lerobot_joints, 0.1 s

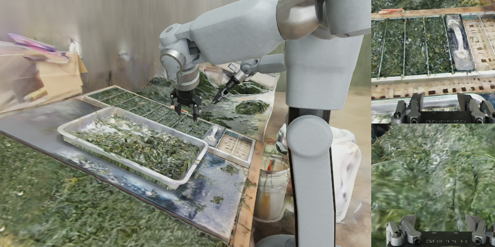R joints -84 26 45 83 35 -30 -43, 473 -541 107, 64 26 -73, 37 -93 -1, 74. L joints 125 -4 -74 -111 -31 -3 58, 377 245 215, 18 -66 -73, -96 6 -29, 52. Camera 103 1061 437, 31 -91 -27, -95 -33 0
{"right_j1.pos": -84.0, "right_j2.pos": 26.5, "right_j3.pos": 44.6, "right_j4.pos": 82.8, "right_j5.pos": 34.8, "right_j6.pos": -29.8, "right_j7.pos": -42.7, "right_grip.pos": 73, "left_j1.pos": 124.5, "left_j2.pos": -3.7, "left_j3.pos": -74.0, "left_j4.pos": -111.1, "left_j5.pos": -30.7, "left_j6.pos": -2.9, "left_j7.pos": 57.7, "left_grip.pos": 51}

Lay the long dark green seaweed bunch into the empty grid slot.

{"right_j1.pos": -66.2, "right_j2.pos": 23.5, "right_j3.pos": 28.3, "right_j4.pos": 69.4, "right_j5.pos": 32.4, "right_j6.pos": -26.8, "right_j7.pos": -48.0, "right_grip.pos": 73, "left_j1.pos": 124.2, "left_j2.pos": -3.0, "left_j3.pos": -74.8, "left_j4.pos": -100.0, "left_j5.pos": -32.0, "left_j6.pos": -11.5, "left_j7.pos": 63.6, "left_grip.pos": 52}
